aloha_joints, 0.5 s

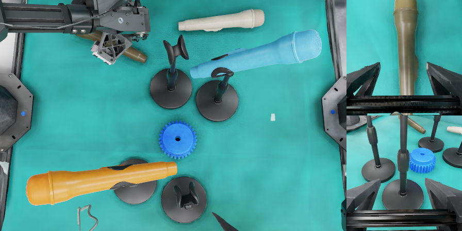R joints 52 49 -25 -66 102 119, -262 -50 131, 81 51 -28, 53 -85 0, 69. L joints 19 22 11 24 83 -143, 187 177 76, 25 50 -83, 90 -44 1, 70. Camera -161 5 798, 20 1 -98, 1 -100 -1
[0.328, 0.386, 0.188, 0.412, 1.445, -2.499, 0.99, 0.916, 0.847, -0.440, -1.151, 1.772, 2.082, 0.99]

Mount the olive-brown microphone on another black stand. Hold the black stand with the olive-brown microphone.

[0.340, 0.400, 0.159, 0.399, 1.451, -2.496, 1.00, 0.905, 0.865, -0.464, -1.152, 1.782, 2.087, 1.00]
